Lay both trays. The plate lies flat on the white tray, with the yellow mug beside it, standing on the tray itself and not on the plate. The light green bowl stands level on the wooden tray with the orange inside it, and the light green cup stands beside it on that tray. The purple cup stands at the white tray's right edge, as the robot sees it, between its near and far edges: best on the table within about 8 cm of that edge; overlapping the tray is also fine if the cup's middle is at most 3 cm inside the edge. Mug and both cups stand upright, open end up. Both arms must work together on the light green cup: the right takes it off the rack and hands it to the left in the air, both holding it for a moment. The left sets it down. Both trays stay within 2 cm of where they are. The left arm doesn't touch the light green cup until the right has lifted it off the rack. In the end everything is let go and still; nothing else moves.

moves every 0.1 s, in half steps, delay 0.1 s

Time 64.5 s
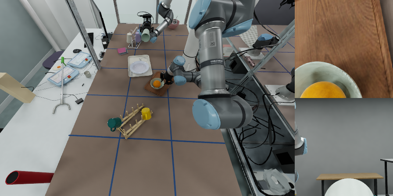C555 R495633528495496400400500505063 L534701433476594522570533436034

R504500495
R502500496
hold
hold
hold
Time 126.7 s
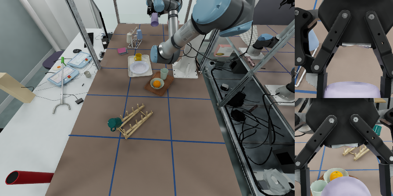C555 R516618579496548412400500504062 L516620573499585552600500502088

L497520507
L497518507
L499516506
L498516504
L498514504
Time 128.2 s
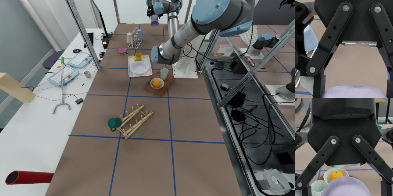C555 R516618579496548412400500504062 L515624576499585552600500502088

L498508501500500500494
L497508499500500500494
L499506498500500500489
L499506498500500500489
L499504498500500500488
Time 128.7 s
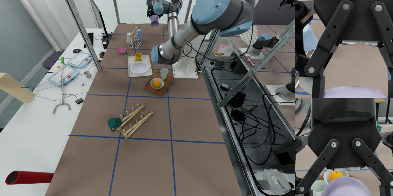C555 R516618579496548412400500504062 L515625576499585552600500502082

L499502498500500500490
L499500498500500500482
L500498500500500500483
L500498500500500500460
L500498500500500500460
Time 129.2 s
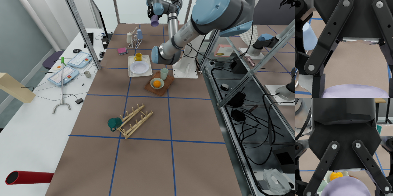C555 R516618579496548412400500504062 L515625576499585552600500502071

L500498500500500500460
L500498500500500500460
L500498500500500500460
hold
R500500500500500500519
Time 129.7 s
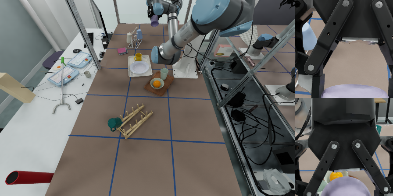C555 R516618579496548412400500504062 L515625576499585552600500502071

R501500502500500500519
R501500502500500500519
R501500502500500500519
R501496509500500500519
R500492514
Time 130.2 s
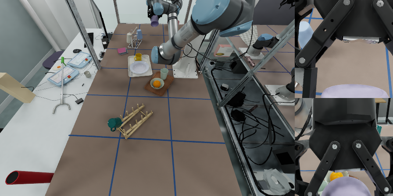C555 R516618579496548412400500504081 L515626576499586552600500502071

R500488522
R499484527
R498484530
R499482532
R499480532
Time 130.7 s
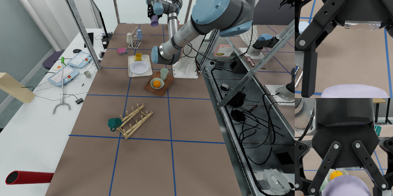C555 R516616583496548412400500504082 L515625576499586552600500502071

R499480532
R500480533
R500480533
R499482532 L500500500500474486490
R501482531 L500500500502450470490
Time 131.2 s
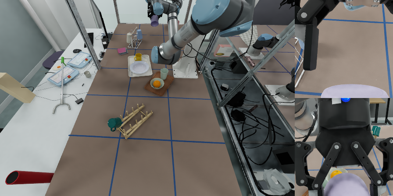C555 R516613587496548412400500504082 L515625576499585552600500502071

R500486522 L499500498502416448490
R500490514 L500500500501390432490
R498494508 L500502500502368420490
R498498504 L499504498501356411490
R504500502502504499460 L499504498501348406490
